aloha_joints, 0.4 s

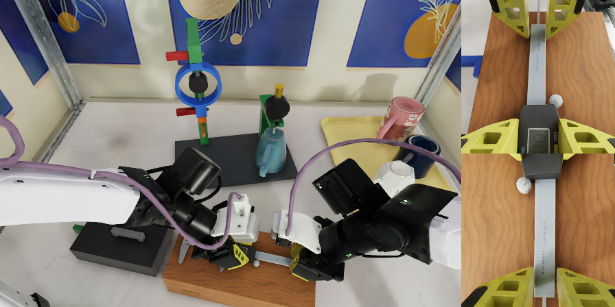R joints 39 65 37 -38 -19 -36, 157 -111 84, 9 48 -87, 98 -18 0, 15. L joints -45 89 45 -12 38 42, 172 -17 84, -14 -74 -66, -99 17 1, 27. Camera -81 -9 606, 70 4 -71, 5 -100 -1
[-0.794, 1.555, 0.791, -0.212, 0.659, 0.742, 0.29, 0.682, 1.126, 0.642, -0.670, -0.326, -0.636, 0.16]

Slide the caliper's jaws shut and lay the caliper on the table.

[-0.684, 1.500, 0.740, -0.333, 0.691, 0.876, 0.16, 0.678, 1.129, 0.634, -0.712, -0.297, -0.631, 0.00]
